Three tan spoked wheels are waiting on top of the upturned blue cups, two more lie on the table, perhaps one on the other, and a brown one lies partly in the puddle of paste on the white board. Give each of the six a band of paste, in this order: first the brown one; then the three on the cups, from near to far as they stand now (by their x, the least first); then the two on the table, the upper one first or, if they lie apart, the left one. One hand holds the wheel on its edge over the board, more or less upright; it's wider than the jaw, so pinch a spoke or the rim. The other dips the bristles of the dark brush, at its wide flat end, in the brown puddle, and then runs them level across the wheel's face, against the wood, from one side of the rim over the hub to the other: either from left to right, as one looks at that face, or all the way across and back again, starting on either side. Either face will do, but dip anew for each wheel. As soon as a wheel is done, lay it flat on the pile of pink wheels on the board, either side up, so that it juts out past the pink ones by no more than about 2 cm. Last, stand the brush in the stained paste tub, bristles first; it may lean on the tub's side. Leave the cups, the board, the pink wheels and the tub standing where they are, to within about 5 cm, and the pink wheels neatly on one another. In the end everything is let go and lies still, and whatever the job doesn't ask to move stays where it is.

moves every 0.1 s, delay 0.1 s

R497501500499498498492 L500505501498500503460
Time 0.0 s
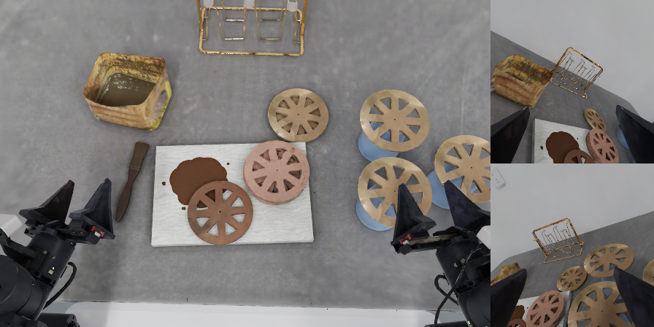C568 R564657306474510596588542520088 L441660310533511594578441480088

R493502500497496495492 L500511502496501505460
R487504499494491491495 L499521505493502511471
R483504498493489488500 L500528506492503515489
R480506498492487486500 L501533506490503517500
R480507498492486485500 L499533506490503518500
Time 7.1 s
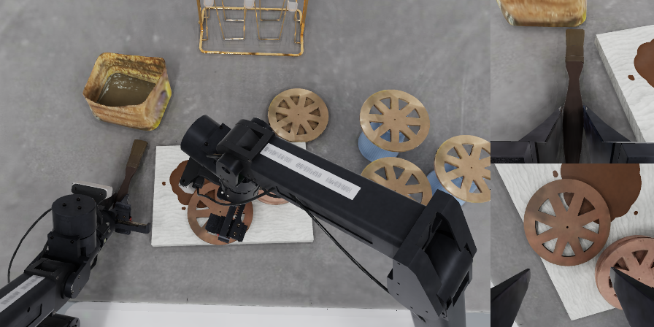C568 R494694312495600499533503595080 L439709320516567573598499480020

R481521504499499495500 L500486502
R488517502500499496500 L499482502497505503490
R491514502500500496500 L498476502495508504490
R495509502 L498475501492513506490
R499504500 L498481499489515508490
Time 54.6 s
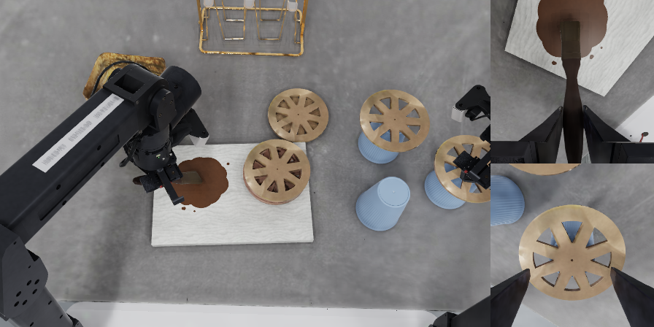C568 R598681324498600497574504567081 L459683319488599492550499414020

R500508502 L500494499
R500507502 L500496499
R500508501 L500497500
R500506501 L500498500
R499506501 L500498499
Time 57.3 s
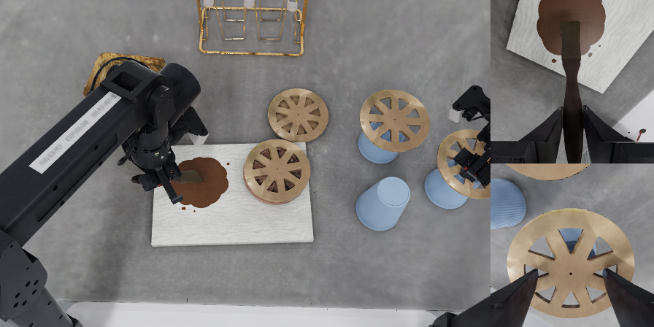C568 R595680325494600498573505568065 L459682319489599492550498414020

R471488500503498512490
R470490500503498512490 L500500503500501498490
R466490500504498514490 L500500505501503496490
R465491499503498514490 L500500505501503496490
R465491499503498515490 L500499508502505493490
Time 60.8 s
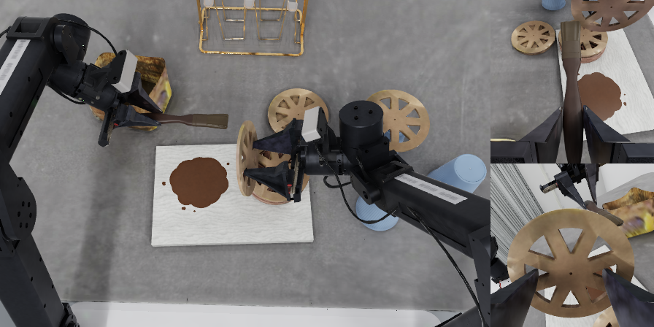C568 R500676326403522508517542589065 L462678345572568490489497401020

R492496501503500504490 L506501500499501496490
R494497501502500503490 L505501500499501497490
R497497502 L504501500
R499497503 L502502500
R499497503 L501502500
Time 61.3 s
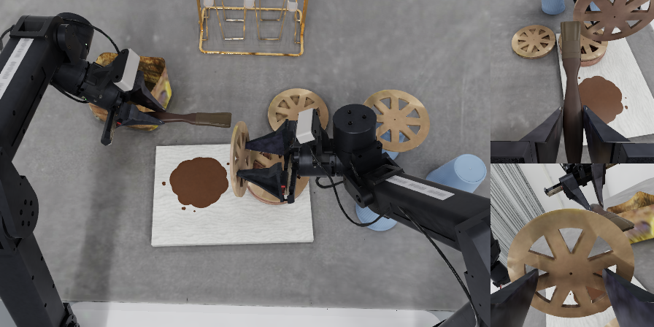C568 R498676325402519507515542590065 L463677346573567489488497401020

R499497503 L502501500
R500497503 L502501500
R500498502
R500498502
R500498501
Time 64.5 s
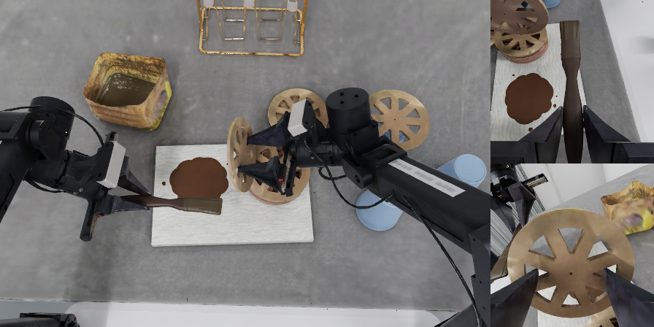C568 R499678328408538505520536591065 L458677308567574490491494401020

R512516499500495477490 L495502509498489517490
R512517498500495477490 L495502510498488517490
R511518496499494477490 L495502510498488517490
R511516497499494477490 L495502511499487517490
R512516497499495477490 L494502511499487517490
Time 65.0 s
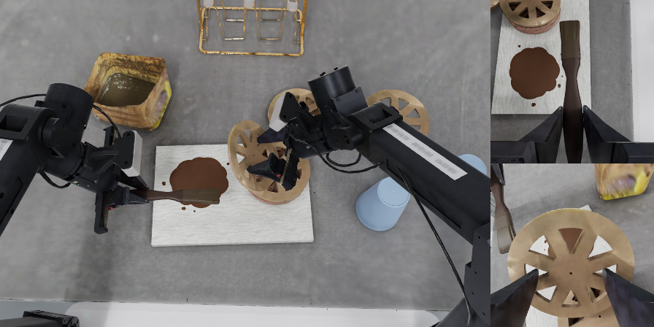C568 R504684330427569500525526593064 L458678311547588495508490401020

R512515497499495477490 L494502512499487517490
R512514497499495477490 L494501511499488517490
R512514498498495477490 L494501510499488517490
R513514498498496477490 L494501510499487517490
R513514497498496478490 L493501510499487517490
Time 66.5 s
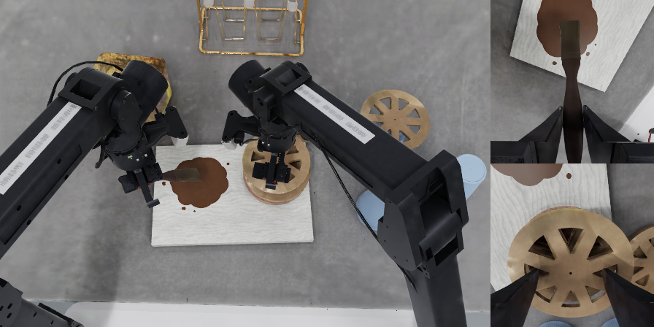C568 R514697334502600497521503598064 L455679318501600496542496409020

R502509495 L498499503
R502508495 L499499502
R502507495
R502508495
R502508495
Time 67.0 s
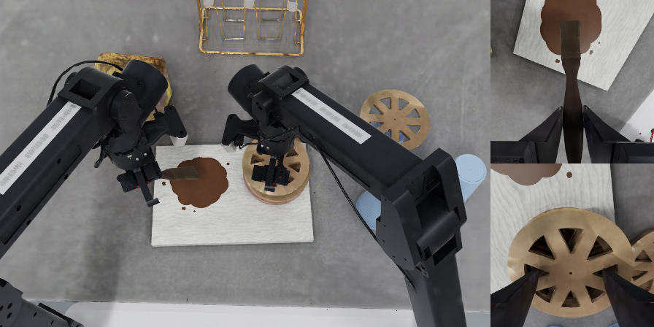C568 R514700334502600497521503598064 L455679319500600497543497410020

R502507494
R502505494
R502503495
R502502495
R502502495
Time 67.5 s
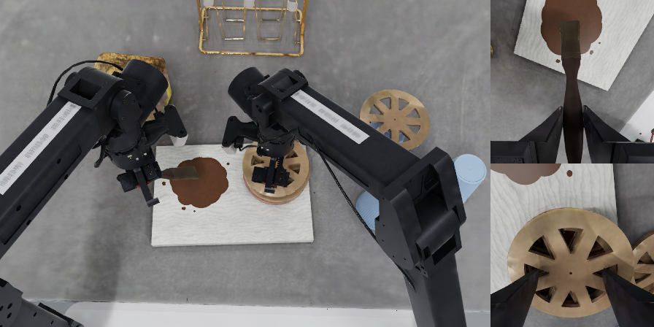C568 R514701333502600497521503598064 L455679319500600497543498410020

R501502495
R501502496
R500501498
hold
hold
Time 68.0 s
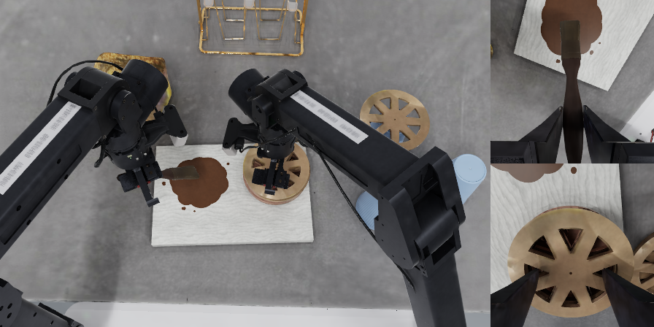C568 R514701332502600495522505598064 L455679319500600497543498410020

hold
R500500500500500500519
R500500500500500500519
R500500500500500500513
hold
hold
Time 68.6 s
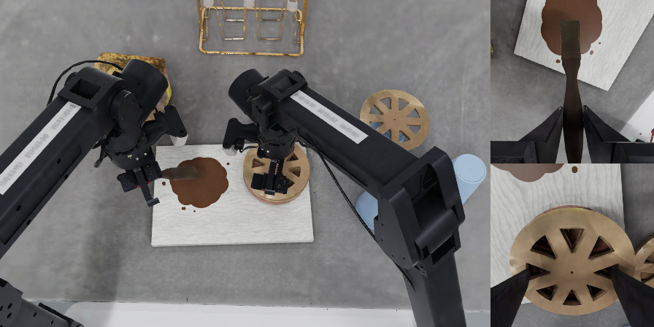C568 R514701332503600494522505598081 L455679319500600498543498410020

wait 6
R500489500
R500479500
R507479501
R515483503500502500500
R525483507501504501500
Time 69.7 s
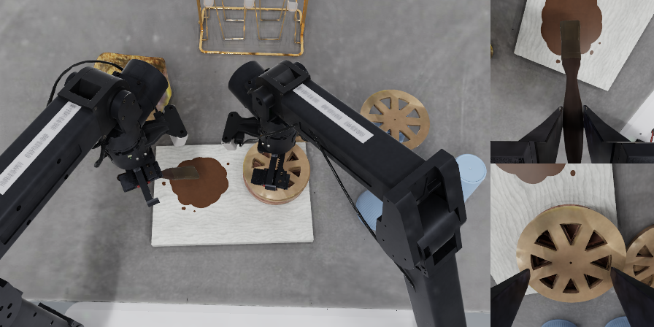C568 R516696333503600494523505597081 L455679319500600498543498410020

R531481510501505502500
R530482509501504502500
R531483508500504501500
R531483507500504501500
R533483508501504501500
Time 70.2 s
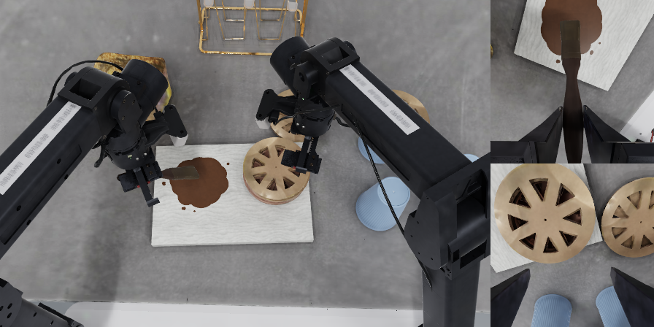C568 R530688338500600495532504595081 L455679319500600498543498410020

R533481509501504502500 L501502499500499501490
R533482509501504502500 L502504499499498503490
R532482509501504502500 L503505499498498504490
R532483509501504502500 L504508499497497505490
R533486509501504502500 L505509499496495506490
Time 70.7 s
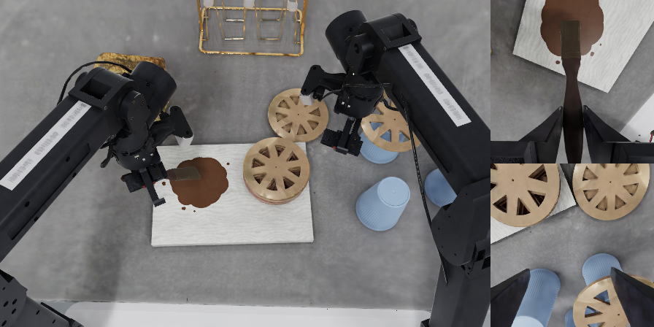C568 R546680343497600497540504591081 L457681319496600496545498411020

R533488509501504502500 L505510499496495507490
R529492508501503502500 L502509498497496505490
R524495507501502501500 L500508498498497503490
R519497505501502501500 L499507498499498502490
R515498504 L500506499
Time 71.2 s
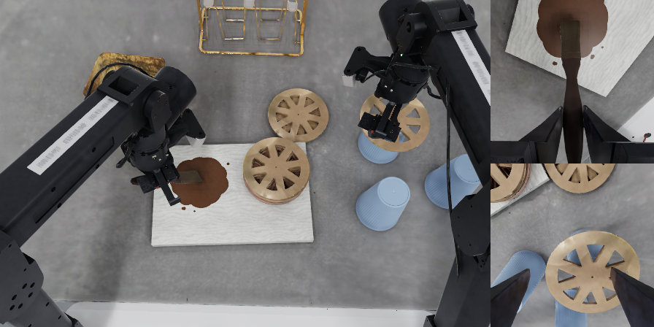C568 R560678346495600499547503588081 L458685319490599492550498413020

R512499504501501501500 L500505499499499502490
R509499503 L500505499
R507501503 L499504499
R506502503501500501500 L499504499
R506503503 L499504499
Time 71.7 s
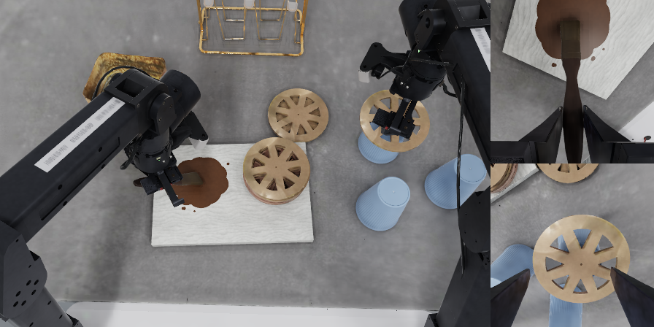C568 R565678347494600500548503588081 L459686319489599492550499414020

R507503502500501501500 L498504499
R506503501 L498504499
R503502501 L498503499
L499502499
L499501499
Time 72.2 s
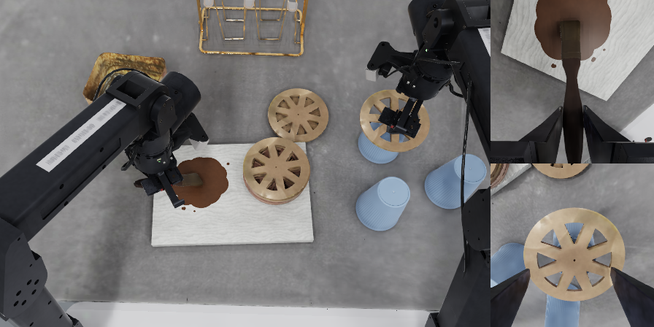C568 R567679348494600500550503587081 L459687319489599492550499414020

L498501498
L499501499
L499501499
L499501499
hold
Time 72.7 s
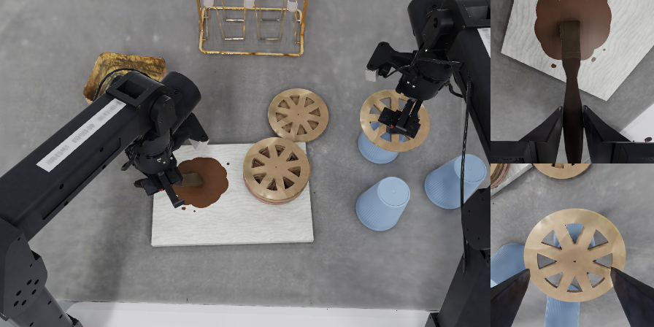C568 R567679348493600500549503587081 L458688319489599492550499414020

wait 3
R502503502 L499494499
R503505504 L499488499
R502509504 L500485499
R501511502 L501486501
R500511500 L501488501
R500508500 L501491501
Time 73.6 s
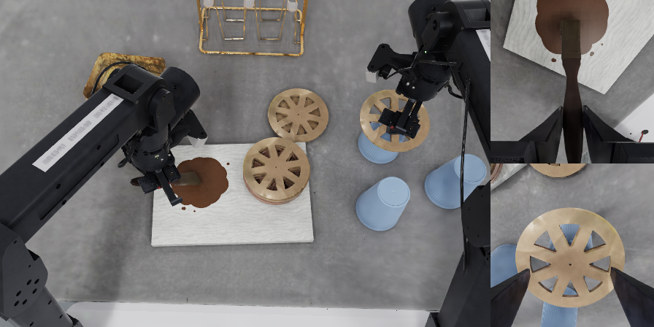C568 R568683349493600500549504587081 L458683318487599491550498414020

R500506500 L501494501
R500507500 L501496501
R500505500 L502497502
R500505500 L502497502
R500506500 L501498501
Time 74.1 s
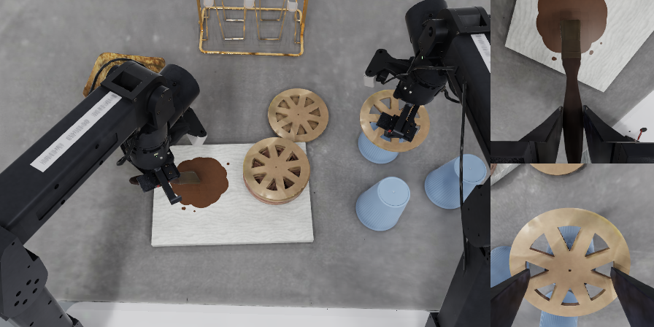C568 R568686349493600500549504587081 L458682319488599491550498414020

R500504499
hold
hold
hold
hold
R500499500500500500471
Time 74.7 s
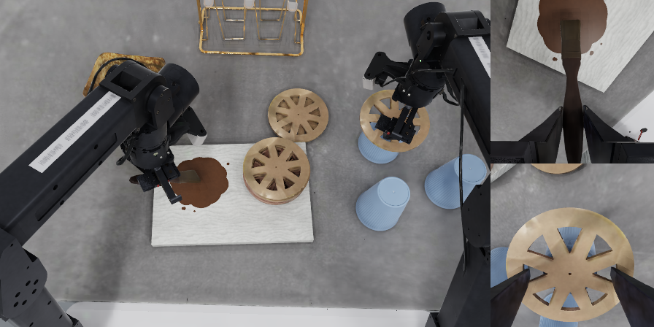C568 R568687349493600500549504587081 L458682319488599491550499414020

R500499500500500500471
R500499500500500500483
R500500500500500500486
R500500500500500500487
R500500500500500500487
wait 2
R500490500
R500480500
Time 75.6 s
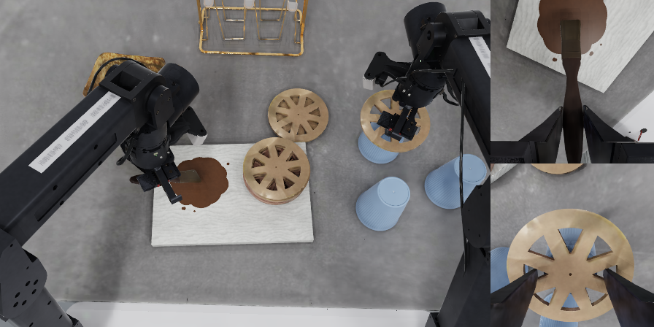C568 R568686349493600500549503587066 L458682319488599491550498414020

R496480498500500502490
R492487495499500505490
R480489491500500511490 L500499503501502497490
R470486490501500517490 L500499506501504495490
R463487488502500520490 L500499510502507490490
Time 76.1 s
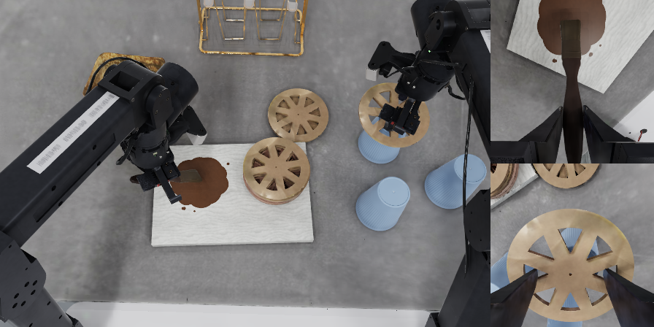C568 R562678347481598501548508587066 L458681319491599492549498413020

R460490488502500522490 L501500513503509486490
R473493493501500515490 L502500509502507490490
R473493494501500515490 L502500510502509489490
R468493491502501518490 L502499512503511486490
R474493493502500514490 L501499510503508489490
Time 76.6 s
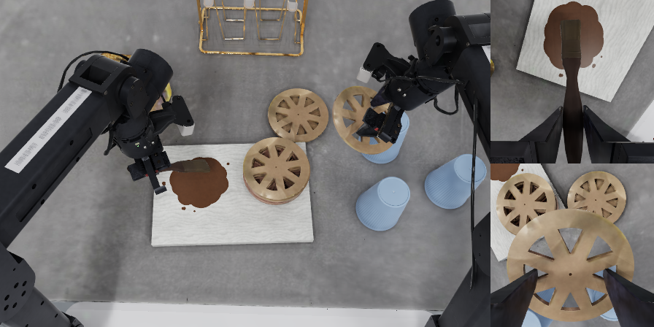C568 R548675342455589503545519587066 L458681325510599496538492408020

R472493494502500515490 L503499510503509488490
R468496491501501518490 L503499512502510485490
R474496493501500515490 L502499510502508489490
R472495495502500516490 L503500510503509489490
R468497492502501518490 L504499512503510486490
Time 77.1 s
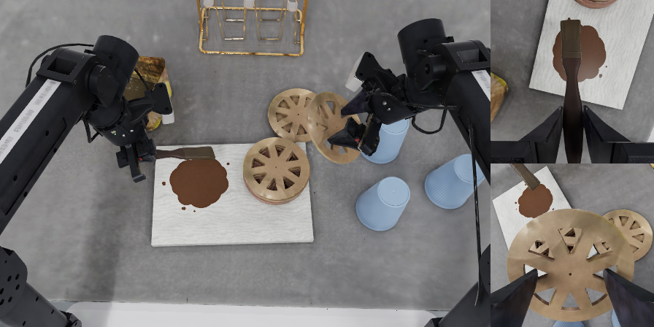C568 R536674338436577506540527588066 L458680330527596497526490404020

R474496494502500514490 L503500511502507489490
R473494495502500516490 L504500511502509488490
R468496492502501519490 L504498513503511484490
R473496493502500515490 L502499510503508488490
R472495495503500516490 L503499509503508488490
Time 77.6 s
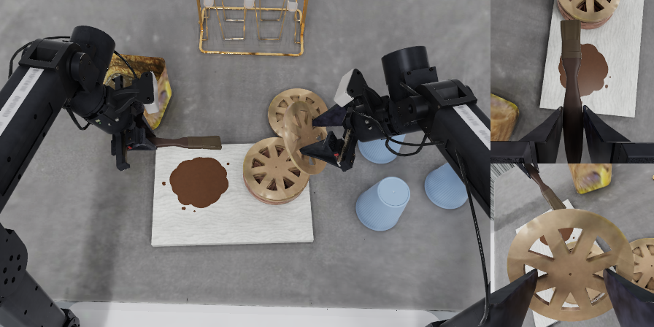C568 R523674334419559507533534588066 L458680336545589497513490401020

R468497493503500519490 L505498512503510485490
R475496495502500514490 L503499509502508488490
R474494496503500515490 L503498508502508488490
R472497494503501517490 L504497509502509486490
R475498494502500515490 L503499508501508487490
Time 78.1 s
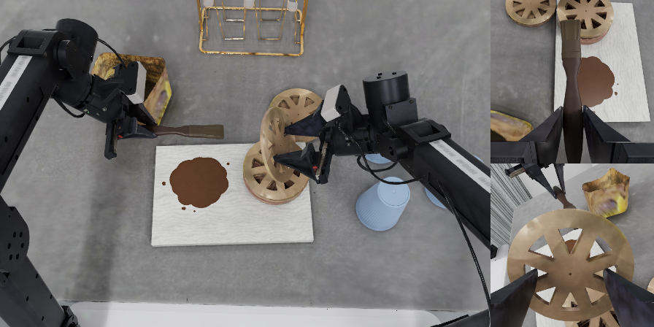C568 R510676329408538509525539589066 L459679342561579495500493400020

R479494497503500513490 L504499505501507490490
R481497498502500512490 L506498503501506491490
R482499496501500511490 L506498503500505492490
R486498497502501509490 L505499502500504493490
R489497498502501508490 L504499502500503494490
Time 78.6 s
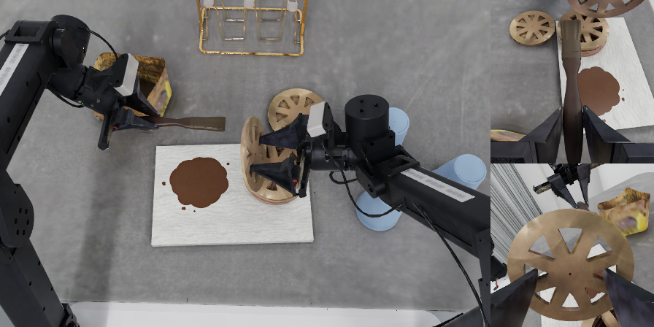C568 R502676327403522510518540590066 L460679344569571491491497400020

R493498500502501505490 L504500501499502495490
R494498501501501504490 L505500500499502496490
R493499501501501504490 L506500499499502496490
R492501499501501504490 L507499499499502496490
R492500499501501505490 L508499500498501497490
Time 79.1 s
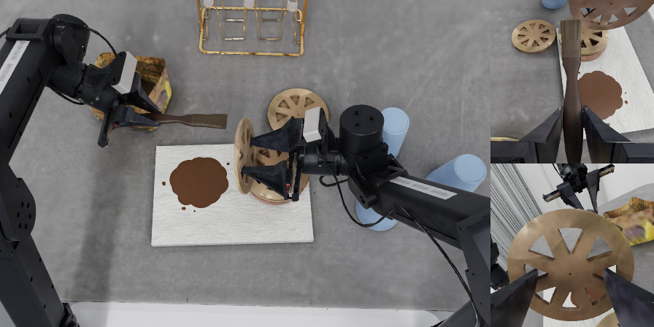C568 R499676326402515510515541590066 L461678345572569491489498401020

R494499500501501504490 L507500499498501497490
R497499501501502502490 L505500498498501497490
R499499502 L503501498
R499500502 L503501498
L502501499
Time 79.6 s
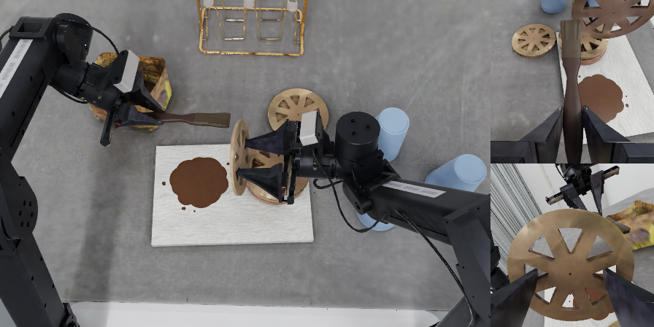C568 R497676326401512510514541590066 L462678346573568490488498401020

L502501499
L502501499
hold
hold
hold
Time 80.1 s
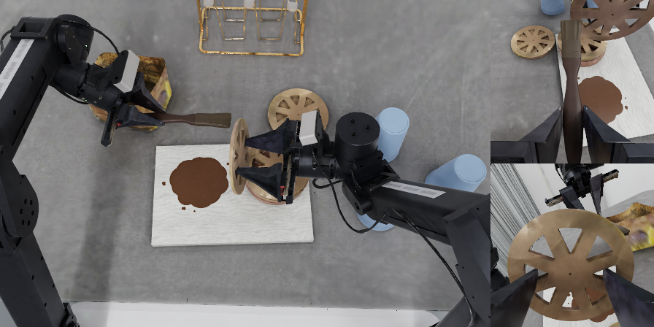C568 R497675326401512511515540590066 L463678345574566489488497401020

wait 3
L509497501500502503490
L519494503501504506490
L517496502500503506490
L508500500499500504490
L502502492
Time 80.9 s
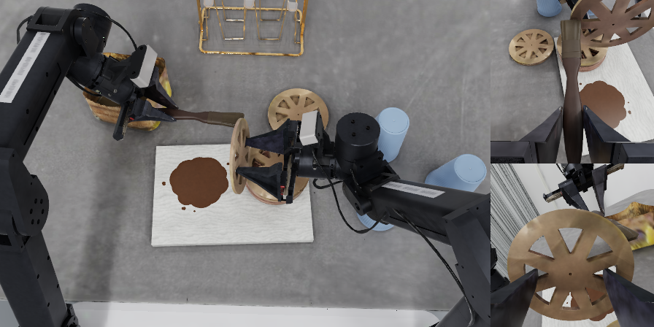C568 R498676327401512512516541590066 L468676346570570487484498401020

L501502486
L500499477
L499497470
L499497467
R500500502 L500497467
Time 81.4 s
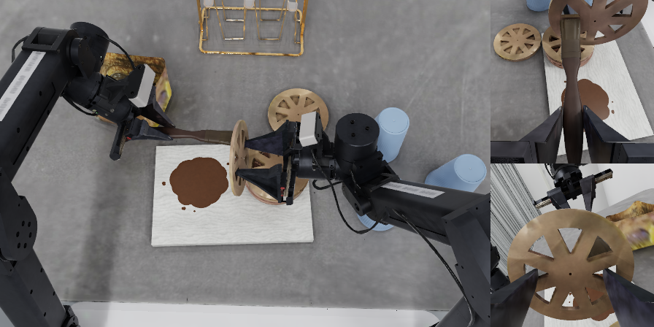C568 R497676326401512510514541590065 L466677335569571486485496401020

R501500502 L500497468
R501500502 L500497467
R501500503 L499497467
R500500502 L499497467
L499497468
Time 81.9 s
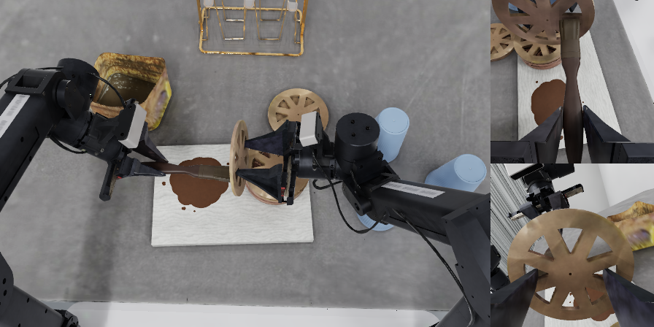C568 R497676326401512510514541590065 L464677319569571487485496401020

L499497468
L499497472
L498498477
R501502500500498497490 L492499489
R502503499500497494490 L486499498501499501490
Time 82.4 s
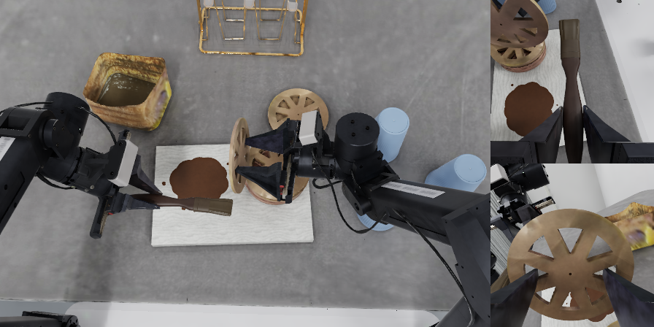C568 R497676327402513512516540590065 L463677307570570486484496401020

R505507498500496488490 L484500503501497505490
R508509499500496484490 L483501505500495509490
R509513499500495481490 L487503507499492513490
R510515499500495479490 L493503507498490515490
R511515498500495479490 L495502509498488516490
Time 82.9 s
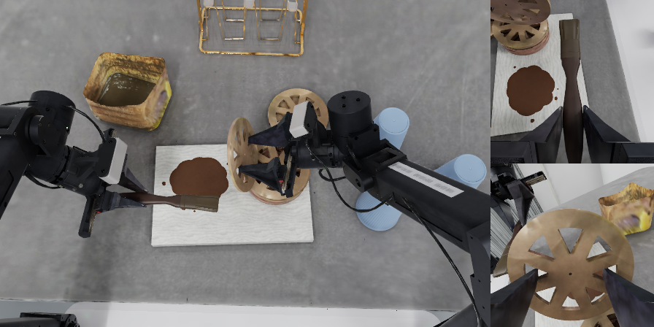C568 R499679329407537507521535591065 L457677309562578490493493400020

R511514498500495479490 L495502510499488517490
R511514498500495479490 L495503510499487517490
R511515497499495479490 L495502511499487516490
R510515497498495479490 L494502511499487516490
R510514497499495479490 L494502511499487517490
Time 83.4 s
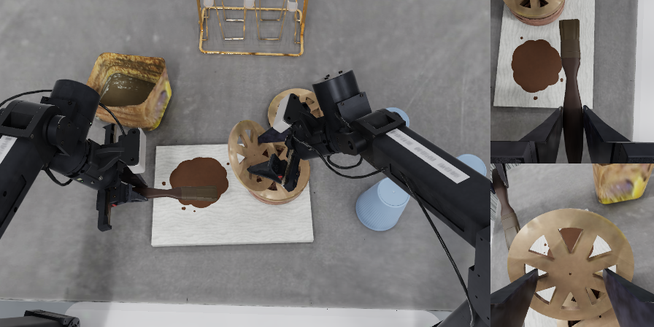C568 R504683330424565502525526593065 L457678312542591495511490401020

R511514497499495479490 L494502511499487517490
R511513497498495480490 L494502510499487517490
R511513498498495480490 L494502510500488516490
R511512497498496480490 L494501510500488516490
R511512497499496480490 L494500510500487516490
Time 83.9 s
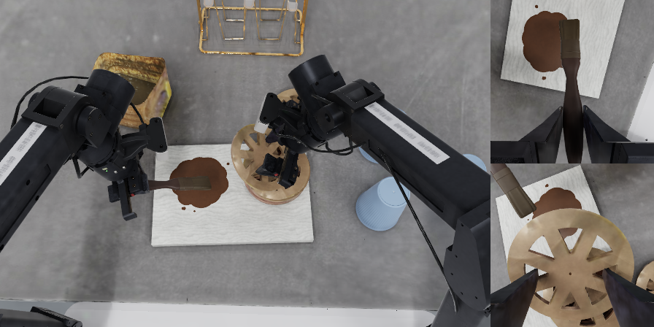C568 R508688332450586499526517595065 L456680316519598497529492405020

R511512497499496479490 L494500510500488516490
R511512498498496479490 L494500508500490513490
R511511498498496479490 L494500507501492510490
R512511498498496480490 L495499505502495506490
R512511497498496480490 L496499504502497504490
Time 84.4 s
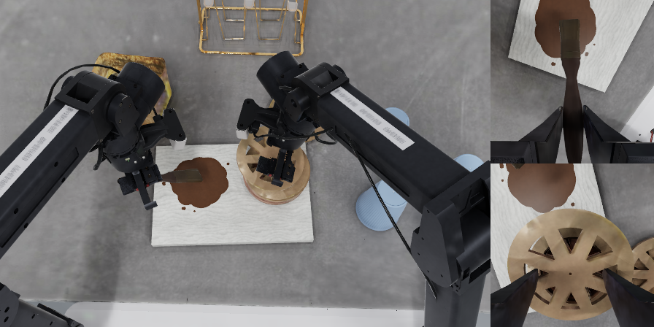C568 R512693333480598498524507597065 L455680318503600496541496409020

R510508496497497484490 L497498504502499502490
R508506495497498488490 L497498504502499502490
R505508495497499494490 L497498504502499502490
R502510495498500498490 L497499503503499502490
R500510494 L498499503
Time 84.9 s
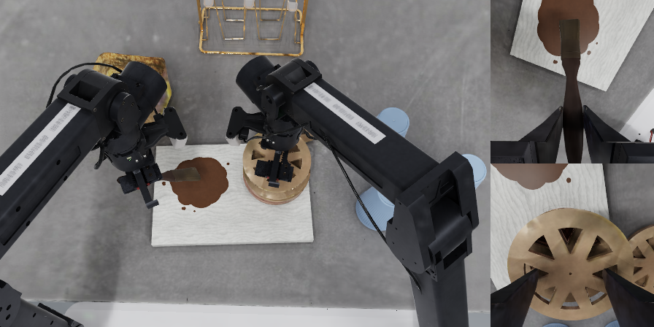C568 R514696334496600497521504598065 L455680318501600497542497409020

R500509495 L499499502
R500508495
R501508495
R501508495
R501507496
